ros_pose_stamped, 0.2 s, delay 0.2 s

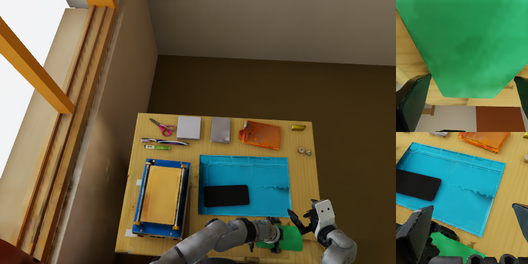R 233 -265 177, 70 36 -62, 41 -91 -7, 81. L 157 -233 11, 1 -50 -86, 100 -2 3, 80. Camera 48 44 1086, 41 3 -91, 7 -100 0
right_pose: {position: {x: 0.2332, y: -0.2647, z: 0.1767}, orientation: {x: -0.883, y: -0.173, z: -0.418, w: 0.123}}
right_gripper: {position: 0.0814}
left_pose: {position: {x: 0.1570, y: -0.2328, z: 0.0115}, orientation: {x: 0.693, y: 0.672, z: -0.177, w: 0.192}}
left_gripper: {position: 0.0801}

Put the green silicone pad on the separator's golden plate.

left_pose: {position: {x: 0.1667, y: -0.1957, z: 0.0714}, orientation: {x: 0.646, y: 0.720, z: -0.167, w: 0.191}}
left_gripper: {position: 0.0751}
